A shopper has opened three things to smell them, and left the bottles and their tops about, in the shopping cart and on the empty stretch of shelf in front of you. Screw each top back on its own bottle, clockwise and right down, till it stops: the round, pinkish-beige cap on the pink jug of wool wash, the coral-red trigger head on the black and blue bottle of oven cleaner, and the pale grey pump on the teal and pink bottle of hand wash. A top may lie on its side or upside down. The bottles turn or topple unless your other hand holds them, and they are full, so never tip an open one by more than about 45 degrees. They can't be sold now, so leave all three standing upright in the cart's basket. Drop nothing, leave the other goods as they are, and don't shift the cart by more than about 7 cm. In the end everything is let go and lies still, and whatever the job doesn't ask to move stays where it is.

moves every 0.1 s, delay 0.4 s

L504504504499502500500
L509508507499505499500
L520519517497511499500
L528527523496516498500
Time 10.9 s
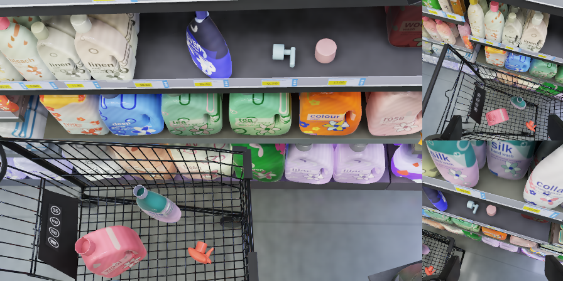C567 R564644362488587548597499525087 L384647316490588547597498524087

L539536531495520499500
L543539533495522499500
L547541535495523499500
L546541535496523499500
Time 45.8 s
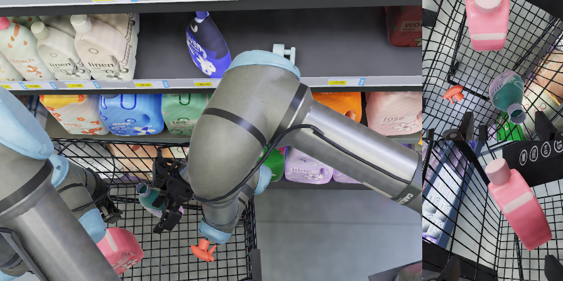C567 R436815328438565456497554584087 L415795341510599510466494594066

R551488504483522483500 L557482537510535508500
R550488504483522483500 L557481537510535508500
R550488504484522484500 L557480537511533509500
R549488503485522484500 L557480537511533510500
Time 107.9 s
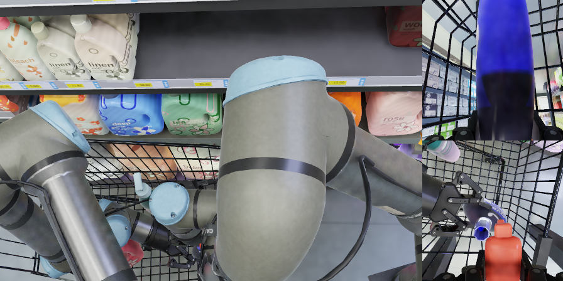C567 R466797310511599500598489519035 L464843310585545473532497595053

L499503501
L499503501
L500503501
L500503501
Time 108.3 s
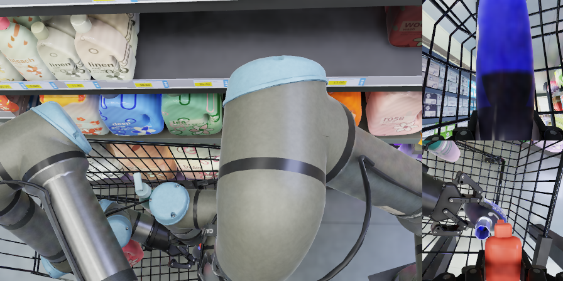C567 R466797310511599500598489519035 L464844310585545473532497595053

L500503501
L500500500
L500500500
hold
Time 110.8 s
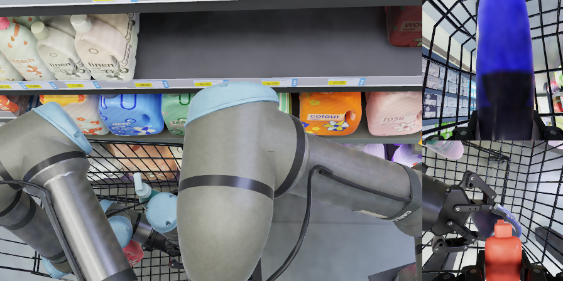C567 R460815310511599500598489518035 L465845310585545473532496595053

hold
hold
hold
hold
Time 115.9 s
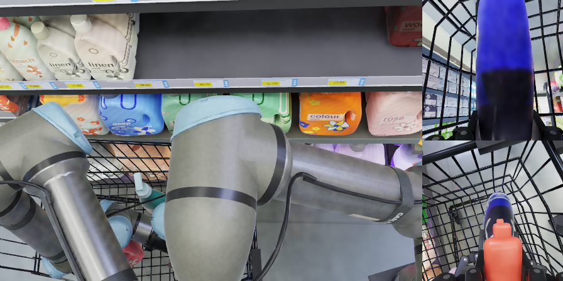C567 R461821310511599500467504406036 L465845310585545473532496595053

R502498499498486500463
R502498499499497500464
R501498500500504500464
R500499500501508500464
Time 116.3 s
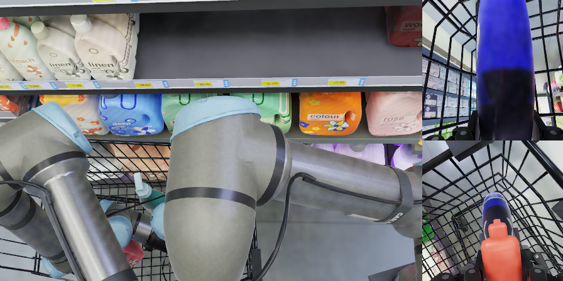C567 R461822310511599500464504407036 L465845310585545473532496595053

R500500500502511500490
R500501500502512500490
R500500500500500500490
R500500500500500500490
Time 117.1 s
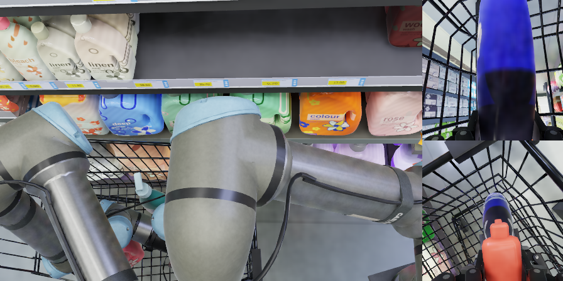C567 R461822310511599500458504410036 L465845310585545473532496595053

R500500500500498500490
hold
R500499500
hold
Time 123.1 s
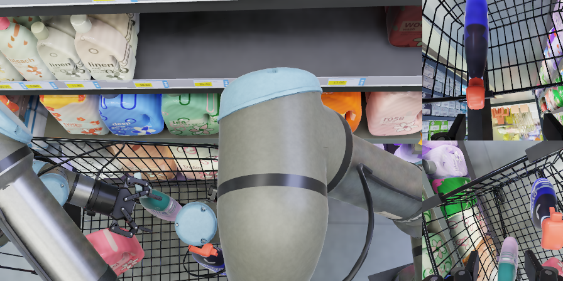C567 R469792324500596528464527411052 L435806328583552481527492596080

done
